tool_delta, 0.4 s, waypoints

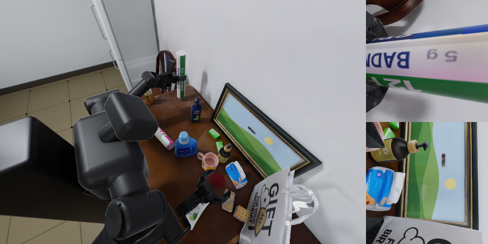R 212 759 205, 78 28 56, 58 1 -82, 108. L -6 696 989, 52 37 77, 83 0 -56, 69. Camera 949, 0 80 60, 100 0 0

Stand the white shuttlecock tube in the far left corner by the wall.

L537482623503500498460
